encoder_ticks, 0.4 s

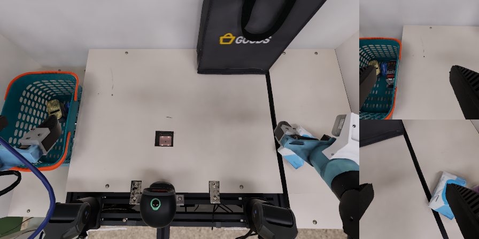R joints -11 43 -50 -5 61 11, 215 -341 241, 63 -19 -75, -33 -94 -3, 93. L joints 0 42 -68 0 69 0, 213 289 339, 78 1 -63, 1 -100 0, 93. Camera 114 -28 702, 28 1 -96, 1 -100 -1
1923,2532,1474,1992,2743,2169,93,2048,2527,1276,2045,2835,2046,93

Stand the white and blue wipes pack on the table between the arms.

1759,2562,1696,1913,2597,2318,93,2048,2527,1276,2045,2835,2046,93
